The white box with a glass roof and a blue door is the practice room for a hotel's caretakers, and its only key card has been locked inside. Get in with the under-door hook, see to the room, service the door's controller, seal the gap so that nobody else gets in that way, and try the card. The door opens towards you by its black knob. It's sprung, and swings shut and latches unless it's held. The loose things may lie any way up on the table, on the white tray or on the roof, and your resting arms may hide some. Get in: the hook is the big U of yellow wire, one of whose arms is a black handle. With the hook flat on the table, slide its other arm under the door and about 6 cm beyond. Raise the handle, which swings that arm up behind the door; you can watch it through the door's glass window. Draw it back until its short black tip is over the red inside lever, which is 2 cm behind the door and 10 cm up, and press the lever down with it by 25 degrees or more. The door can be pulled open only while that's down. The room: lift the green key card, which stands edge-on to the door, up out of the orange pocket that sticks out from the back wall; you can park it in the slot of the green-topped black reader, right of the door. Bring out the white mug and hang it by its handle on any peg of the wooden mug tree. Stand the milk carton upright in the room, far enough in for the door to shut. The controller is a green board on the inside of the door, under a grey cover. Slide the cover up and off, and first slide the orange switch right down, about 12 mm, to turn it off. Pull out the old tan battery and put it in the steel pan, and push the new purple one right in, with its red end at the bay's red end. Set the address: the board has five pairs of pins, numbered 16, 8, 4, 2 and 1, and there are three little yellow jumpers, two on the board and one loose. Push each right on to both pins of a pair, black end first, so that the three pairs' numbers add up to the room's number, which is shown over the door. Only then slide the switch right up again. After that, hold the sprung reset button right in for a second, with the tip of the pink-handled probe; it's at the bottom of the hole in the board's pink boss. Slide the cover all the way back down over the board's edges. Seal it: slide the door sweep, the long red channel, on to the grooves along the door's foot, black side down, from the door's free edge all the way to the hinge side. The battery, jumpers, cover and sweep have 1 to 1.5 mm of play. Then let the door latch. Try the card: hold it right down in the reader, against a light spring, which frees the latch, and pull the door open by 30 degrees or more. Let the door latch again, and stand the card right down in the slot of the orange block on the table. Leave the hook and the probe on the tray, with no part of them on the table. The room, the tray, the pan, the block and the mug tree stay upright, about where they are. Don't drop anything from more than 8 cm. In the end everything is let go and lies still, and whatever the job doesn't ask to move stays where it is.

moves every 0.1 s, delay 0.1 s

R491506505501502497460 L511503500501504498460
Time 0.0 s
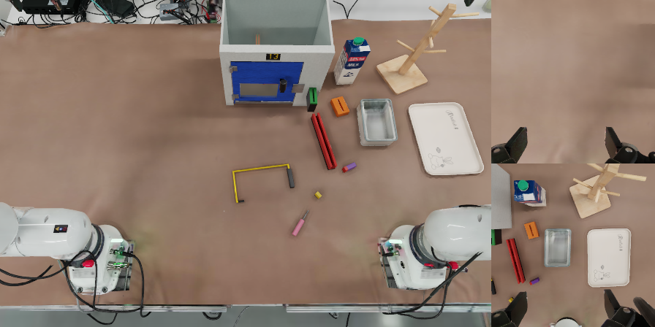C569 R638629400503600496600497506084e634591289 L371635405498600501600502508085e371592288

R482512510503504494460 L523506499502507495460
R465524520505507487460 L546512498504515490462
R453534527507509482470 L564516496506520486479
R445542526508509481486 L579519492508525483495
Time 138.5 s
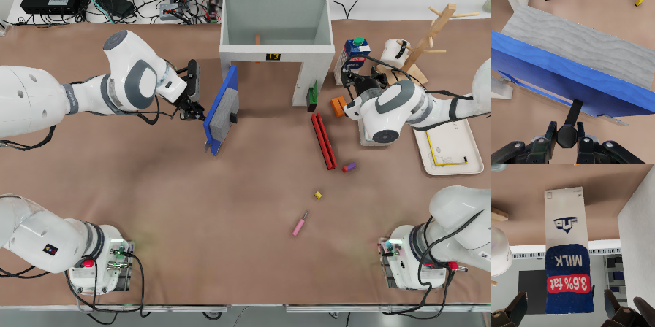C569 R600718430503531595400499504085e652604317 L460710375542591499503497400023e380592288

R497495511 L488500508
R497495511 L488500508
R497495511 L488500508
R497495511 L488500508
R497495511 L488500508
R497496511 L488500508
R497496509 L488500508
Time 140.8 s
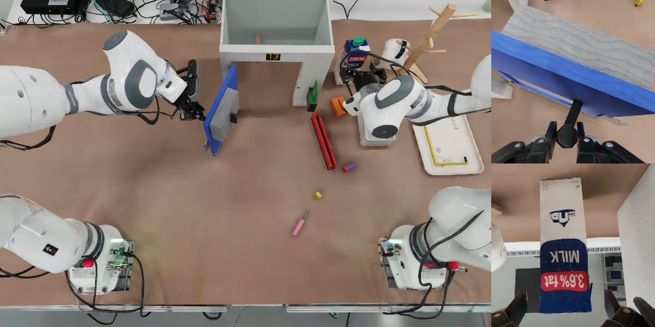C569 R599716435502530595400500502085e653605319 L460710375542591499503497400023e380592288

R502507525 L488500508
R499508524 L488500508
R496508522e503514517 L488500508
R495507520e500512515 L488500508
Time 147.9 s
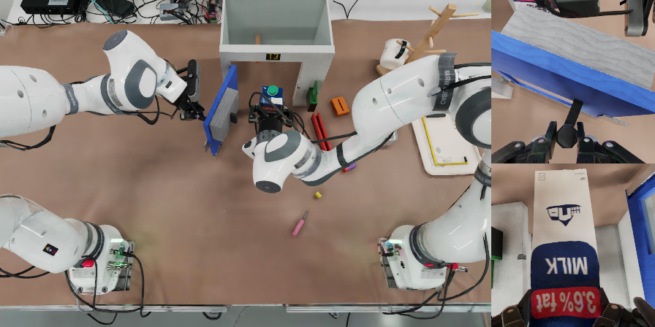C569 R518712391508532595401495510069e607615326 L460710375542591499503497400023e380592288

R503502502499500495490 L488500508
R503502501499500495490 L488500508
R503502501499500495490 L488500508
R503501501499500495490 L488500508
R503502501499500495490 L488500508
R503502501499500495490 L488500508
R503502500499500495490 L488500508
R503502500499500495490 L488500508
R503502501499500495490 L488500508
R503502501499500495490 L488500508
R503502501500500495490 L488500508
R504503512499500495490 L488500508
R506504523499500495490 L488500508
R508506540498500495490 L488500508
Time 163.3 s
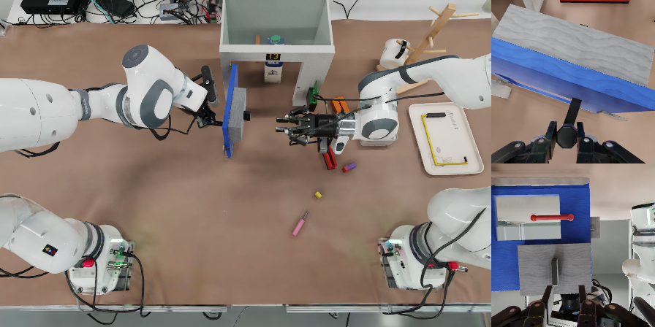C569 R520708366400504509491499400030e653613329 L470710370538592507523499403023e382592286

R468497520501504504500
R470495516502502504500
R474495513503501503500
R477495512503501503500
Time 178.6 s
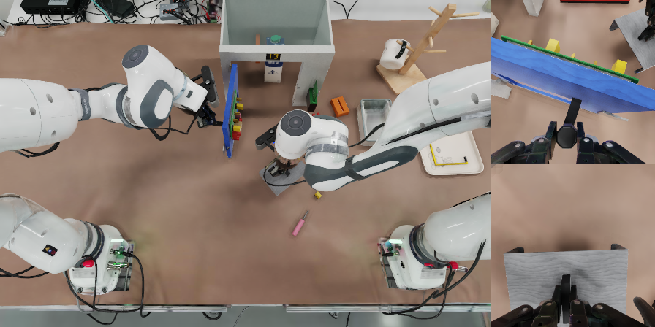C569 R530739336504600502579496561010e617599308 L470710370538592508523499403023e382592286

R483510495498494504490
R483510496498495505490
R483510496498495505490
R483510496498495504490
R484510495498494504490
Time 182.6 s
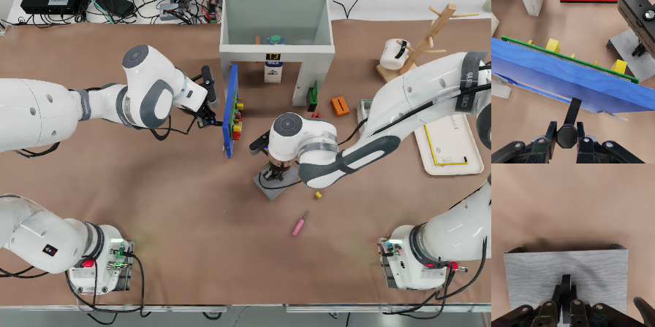C569 R525749335502600495576502565010e613608320 L470710370538592508523499403023e382592286

R502499500501501498520
R503499500501501498520
R503499500501501498520
R503499500500501498510
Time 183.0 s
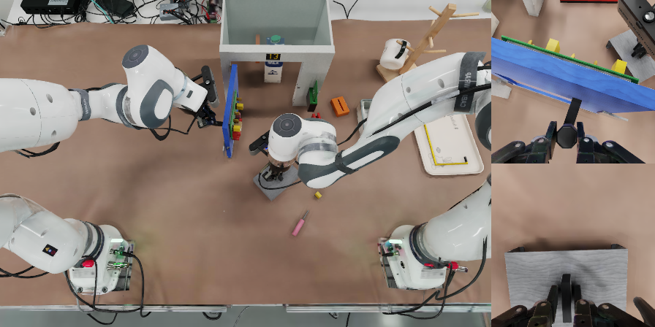C569 R525750335502600495575502566030e613608320 L470710370538592508523499403023e382592286

R503499499
R503499499
R503499499
R503499499
R504499499
R504499499
R504499499
R504491499
R503484499
R503470497499504498500
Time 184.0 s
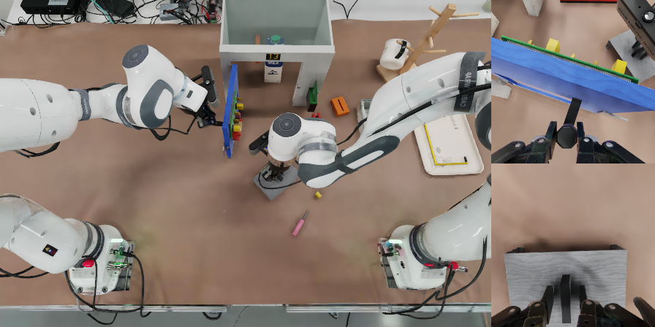C569 R525749335502600495575501566030e613608320 L470710370538592508523499403023e382592286

R504458495498506497500
R513454484491519492500
R522454475485529488500
R527459466480539485500
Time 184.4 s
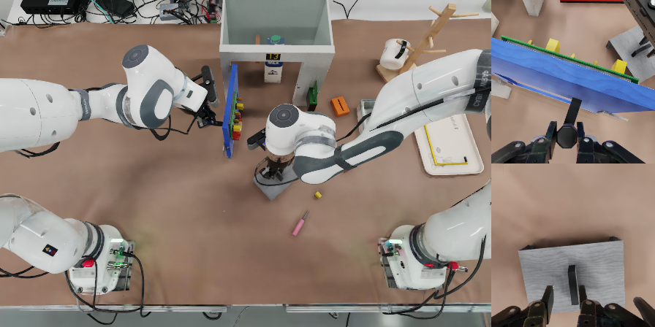C569 R525741333504599489582503557030e616605318 L470710370538592508523499403023e382592286

R527464461478544483500
R524469459477547483500
R521471458475548482500
R515473461475549482500
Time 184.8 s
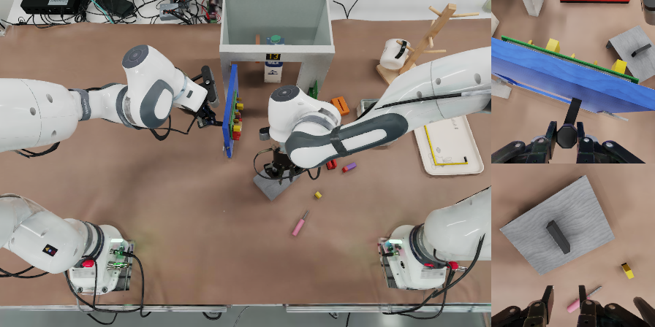C569 R531731323509592463599497517030e619603315 L470710370538592508523499403023e382592286

R510475463474549482500
R503477467475548482500
R499481469474548482500
R493486472474547482500
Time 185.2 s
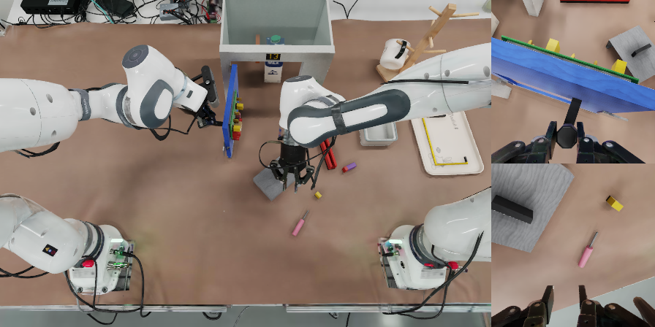C569 R532725314499578438593478471030e622602316 L470710370538592508523499403023e382592286

R489490475473547482500
R483492483472547483500
R478493490471548484500
R474493501471549486500
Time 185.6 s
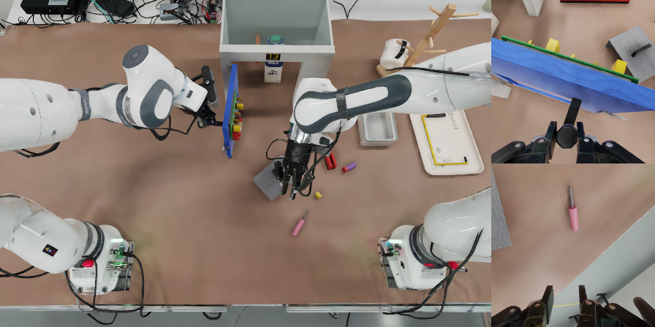C569 R528721308479562424566452442030e625603318 L470710370538592508523499403023e382592286

R472493509471548488500
R471492520472548489500
R470491528472547490500
R470489538473546492500
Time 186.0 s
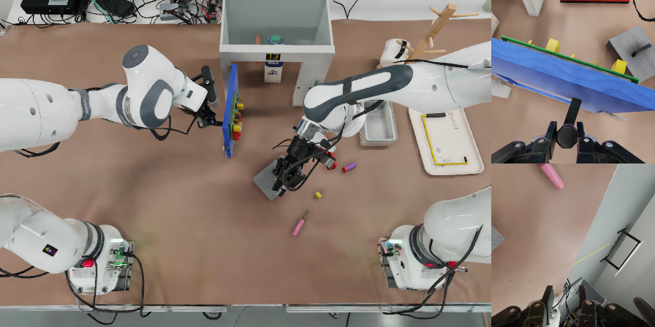C569 R519719312449545427529429436030e629605322 L470710370538592508523499403023e382592286

R470489544473545494500
R473489552474543497500
R476491557474542499500
R481493563476541502500
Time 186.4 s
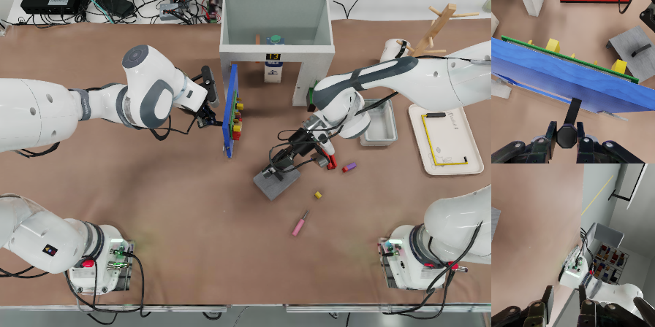C569 R510716327422532447499414449030e633608325 L470710370538592508523499403023e382592286

R484494568477540505500
R488495574479538508500
R491496578482537511500
R495498579484535512500
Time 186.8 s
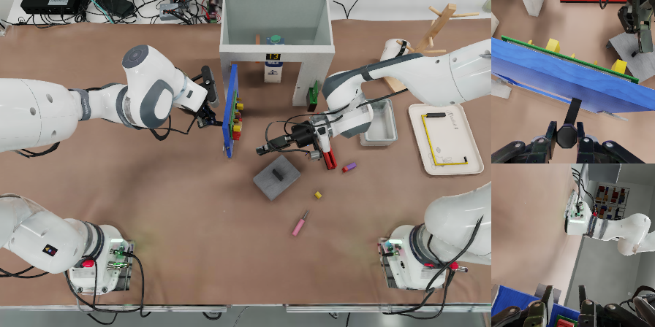C569 R505714350404518479487404475030e639615333 L470710370538592508523499403023e382592286

R498501578486533512500
R499503571488529511500
R498502565489526511500
R495499557491523510500
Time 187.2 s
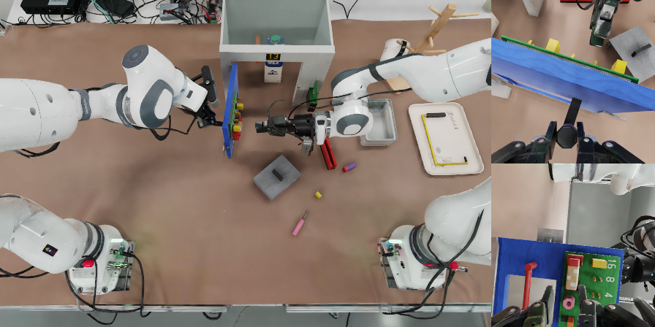C569 R505716371400507507493401491030e644625340 L470710370538592508523499403023e382592286

R494498551492521509500
R488497537494516506500
R482497526496511504500
R479497515498507502500
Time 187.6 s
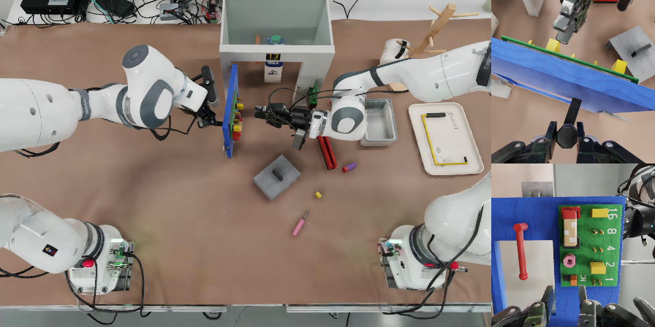C569 R504716383402501522499400498030e646632345 L470710370538592508523499403023e382592286

R478497509499504501500
R482497506500503500500
R486498505500503499500
R493499505500503499500
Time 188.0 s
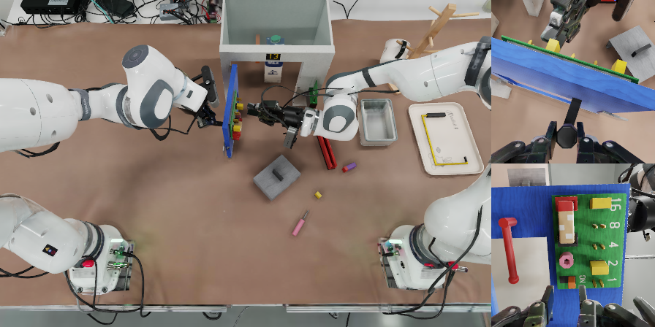C569 R498716385403499524501400499030e643635347 L470710370538592508523499403023e382592286

R497499504500504499500
R500500504500504499500
R500500503499503499500
R500500502499503499500
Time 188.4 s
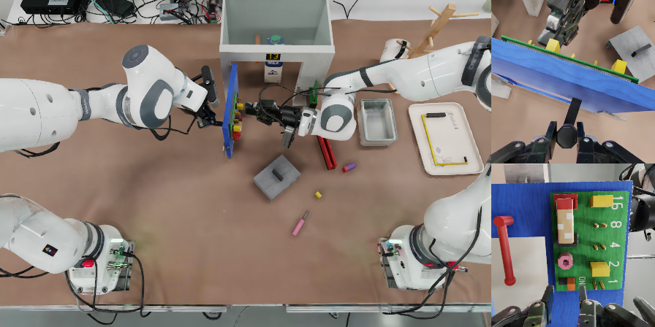C569 R497716386403499524501400499030e641635347 L470710370538592508523499403023e382592286

R500499502499503499500
R500499502500503499500
R500499502500503499500
R500499502500503499500
R500498502499503499500
R500498502499503499500
R500498501
R499498500
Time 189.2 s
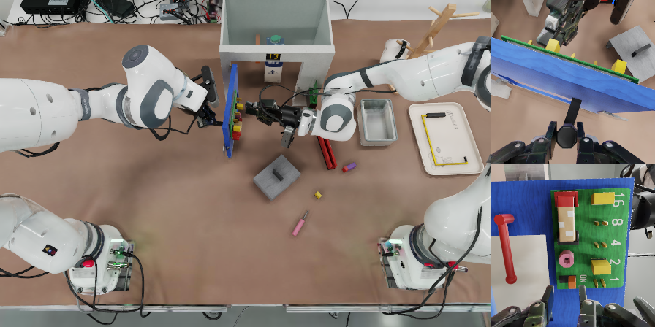C569 R497716386403499525501400499030e641635348 L470710370538592508523499403023e382592286

R499498500
R496498500
R492498500500501499500
R488498500
R486499501500500498500
R486500502
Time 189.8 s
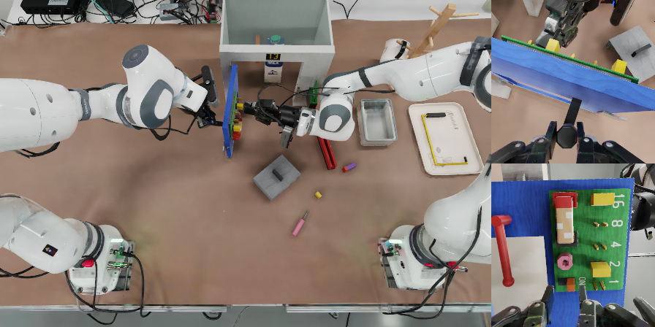C569 R495715386403498525501400499030e640636348 L470710370538592508523499403023e382592286

R487501502
R489501503
R490501503
R493502503
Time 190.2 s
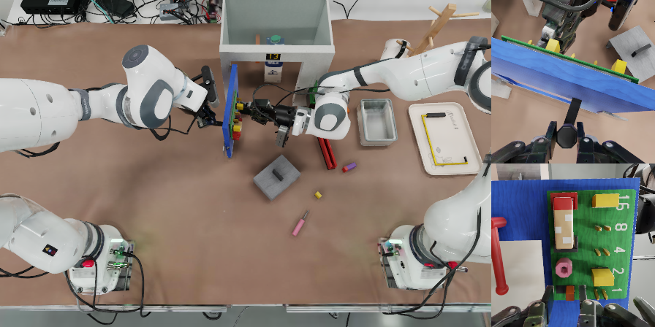C569 R491715386403499524501400498030e638636348 L470710370538592508523499403023e382592286

R496501503
R498501502
R500501502
R500504502
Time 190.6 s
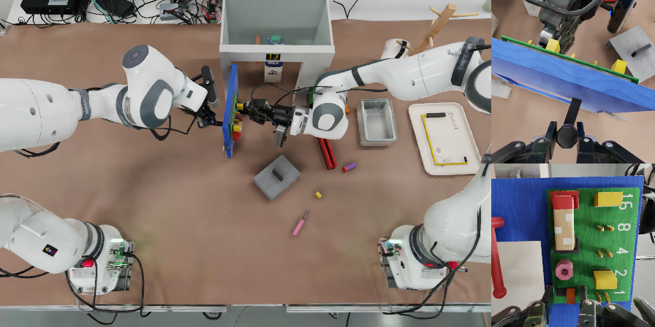C569 R490715386403499524501400498030e637637349 L470710370538592508523499403023e382592286

R500508502
R500511501
R500512501
R499512501
R499512501
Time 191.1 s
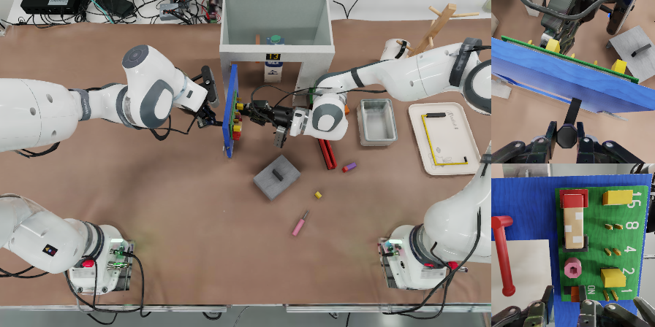C569 R491718387403500524500400499030e636638349 L470710370538592508523499403023e382592286

R499509501
R499506501
R500504501
R500504500
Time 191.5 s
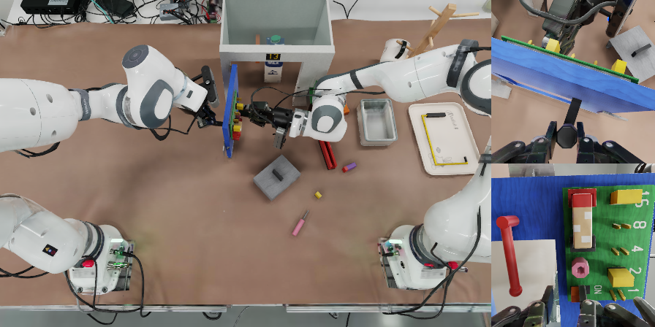C569 R490720387403500525500400499030e636640350 L470710370538592508523499403023e382592286

R500504500
R500504500
R500504500
R500504500
R500504500
R500504500
R500504500
R500504500
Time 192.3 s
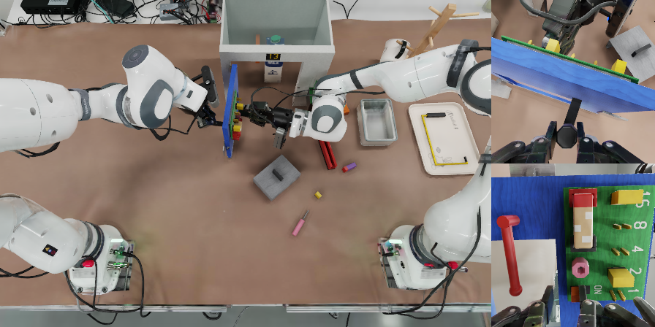C569 R490720387403500525500400499030e637640350 L470710370538592508523499403023e382592286

R500504500
R502500500
R504497500
R511497499
R519496498
R529496495
R539496493
R542493476500497499500
R541491458500494499500
R535486439501489499500
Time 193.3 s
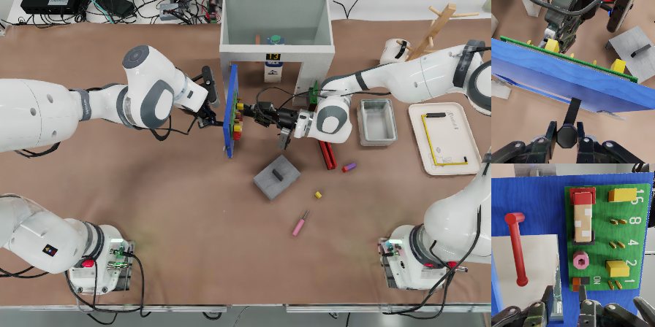C569 R496721386403500526500400500030e641639349 L470710370538592508523499403023e382592286

R526477426501486500500
R511475435502487500500
R501477449502489500500
R492480467502492500500
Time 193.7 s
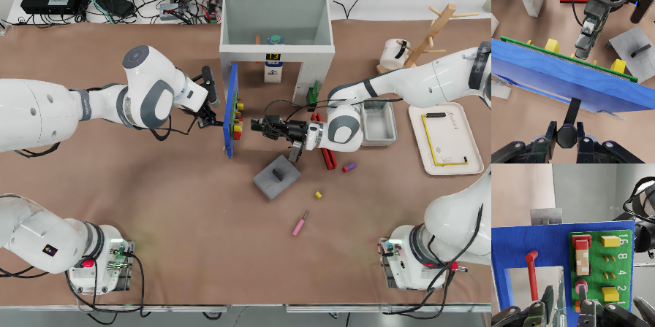C569 R501720369402501517499400501030e646636347 L470710370538592508523499403023e382592286

R487483479502494500500
R486486487502495500500
R486487493502496500500
R488488497
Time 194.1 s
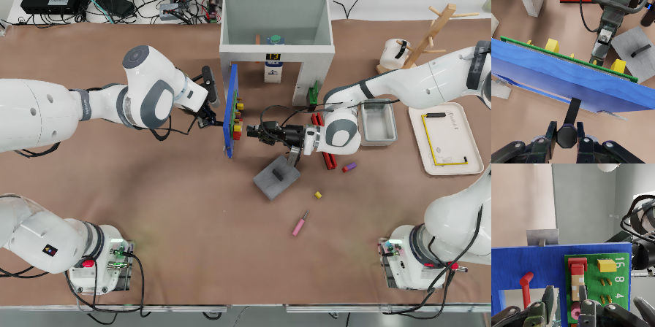C569 R497718365401500514500400500030e644635347 L470710370538592508523499403023e382592286

R490490499
R495492499
R498493499
R501493499
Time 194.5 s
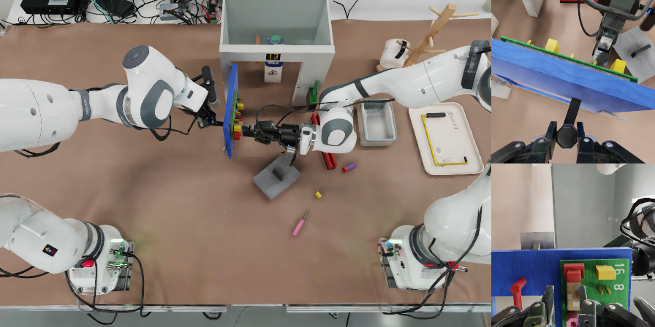C569 R494717365401500512500400498030e641635347 L470710370538592508523499403023e382592286

R502493499
R502493499
R501493499
R501493499
R501493499
R501493499
R501493499
R501493499
R501494498
